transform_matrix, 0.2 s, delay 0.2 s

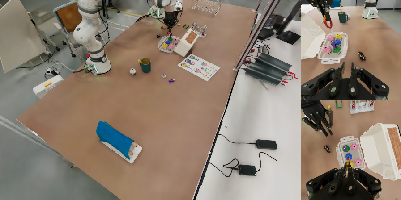R 356 5 170, -2 13 -99, 97 -23 -5, 8. L 272 186 82, -3 -68 -73, -100 4 0, 26. Camera 861 -1148 858, -32 50 -81, 86 50 -3
right matrix: 0.232 0.973 -0.017 0.356 0.964 -0.228 0.135 0.005 0.127 -0.048 -0.991 0.170; gripper: 0.008
left matrix: -0.031 -0.999 -0.031 0.272 -0.731 0.044 -0.681 0.186 0.682 0.001 -0.731 0.082; gripper: 0.026

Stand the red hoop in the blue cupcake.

right matrix: 0.037 0.998 -0.047 0.349 0.999 -0.035 0.026 0.019 0.025 -0.048 -0.999 0.144; gripper: 0.000
left gripper: 0.025
